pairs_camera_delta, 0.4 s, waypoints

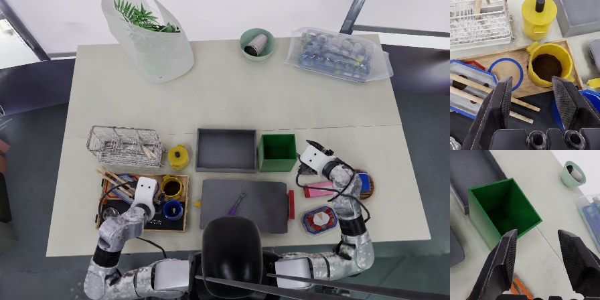R 231 -1 1000, -43 -48 76, 56 -80 -19, 41. L -204 126 1018, 14 -33 93, 97 21 -7, 41. Camera 1103, 0 -37 -93

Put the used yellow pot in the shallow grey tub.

R: position x=-54 y=+29 z=-43 rotation rx=-4.5 ry=+7.1 rz=-24.5 grip=-1 | L: position x=-1 y=+0 z=+2 rotation rx=-0.9 ry=+0.8 rz=-1.4 grip=-1
